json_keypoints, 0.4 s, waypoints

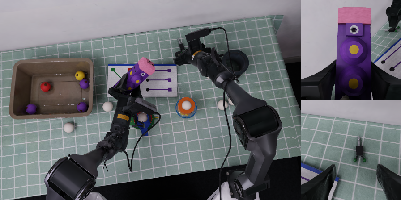R 512 -190 68, 56 13 -82, 20 -98 -2, 65. L 400 37 144, 93 -32 -16, -34 -66 -67, 49. Camera 123 6 1002, 22 -3 -97, -14 -99 0
{"right": {"points": [445.4, -205.1, 166.8, 503.5, -147.9, 69.0, 520.8, -231.4, 67.6]}, "left": {"points": [287.8, 75.3, 163.5, 388.0, 14.2, 120.8, 411.7, 59.9, 166.6]}}

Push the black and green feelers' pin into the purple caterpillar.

{"right": {"points": [461.1, -209.2, 154.6, 521.4, -152.7, 57.5, 538.3, -236.8, 57.0]}, "left": {"points": [287.8, 75.4, 163.4, 389.8, 17.7, 124.3, 409.9, 56.3, 163.1]}}
